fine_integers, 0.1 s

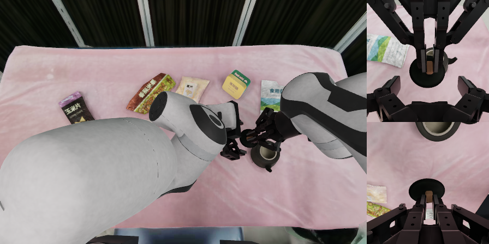R 385 -212 179, -3 50 -86, -100 -7 0, 9. L 384 -179 163, 4 -71 -71, -100 -5 0, 85. Camera 150 -8 862, 37 1 -93, 4 -100 1
38485,-21181,17935,-19971,18619,5391,947,38405,-17901,16284,18130,-17174,7513,8494

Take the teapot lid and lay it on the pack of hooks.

38540,-19709,18541,-19809,18807,5359,44,38417,-17909,16279,18131,-17165,7517,8493
